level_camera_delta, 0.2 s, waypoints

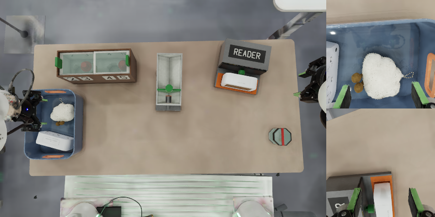R 468 658 133, 0 100 0, -29 0 -96, 62. L -477 737 45, 0 100 1, -1 -1 100, 79. Camera 845, -1 100 8, 100 1 0

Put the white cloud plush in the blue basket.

R500500500500500500501 L499448498499500501501
